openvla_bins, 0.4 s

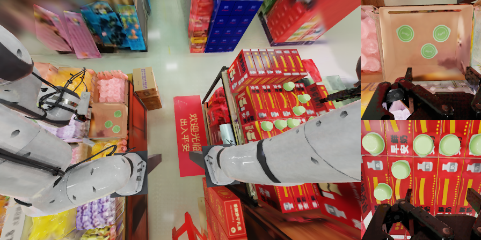R 766 -98 561, -5 25 97, -99 10 -8, 88. L -635 -44 760, -5 26 97, 7 96 -25, 87. Camera 1094, 5 -25 -97

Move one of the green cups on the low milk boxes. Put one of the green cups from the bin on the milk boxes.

128 129 128 128 128 128 255 129 132 134 126 132 139 254
